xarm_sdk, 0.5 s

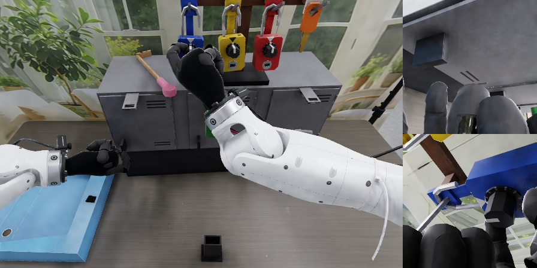R 566 17 471, 98 13 -13, -6 -45 -89, 29, tips -36 -135 198, -23 -163 195, -16 -120 109, -5 -119 103, 9 -115 89. L 521 235 194, 86 6 -50, 7 -100 0, 31, tips -36 152 179, -20 182 176, -9 140 101, 4 137 77, 16 137 66. Camera 78 -9 697, 73 0 -69, 0 -100 0
right.set_servo_cartesian([566.4, 16.5, 471.3, -98.2, -26.0, -78.8])
right.set_gripper_position(267)
right.move_thumb(-35.7, -134.9, 198.2)
right.move_index(-23.0, -163.1, 195.4)
right.move_middle(-15.9, -119.8, 109.1)
right.move_ring(-4.9, -118.9, 103.0)
right.move_little(8.9, -115.1, 89.2)
left.set_servo_cartesian([521.5, 235.3, 194.3, -179.9, -59.9, 4.1])
left.set_gripper_position(287)
left.move_thumb(-35.7, 152.5, 178.5)
left.move_index(-20.4, 181.7, 176.1)
left.move_middle(-8.7, 139.7, 101.5)
left.move_ring(4.4, 136.9, 76.9)
left.move_little(15.8, 136.9, 65.7)

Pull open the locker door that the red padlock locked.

right.set_servo_cartesian([523.0, -9.9, 443.5, -100.2, -30.6, -76.7])
right.set_gripper_position(307)
right.move_thumb(-36.6, -134.1, 198.4)
right.move_index(-23.6, -164.1, 195.9)
right.move_ring(-4.9, -118.9, 102.9)
right.move_little(9.0, -115.0, 89.4)
left.set_servo_cartesian([553.1, 222.4, 184.6, -180.0, -60.0, 4.2])
left.set_gripper_position(275)
left.move_thumb(-35.9, 152.0, 178.7)
left.move_index(-20.5, 181.9, 176.2)
left.move_little(15.7, 137.0, 65.5)
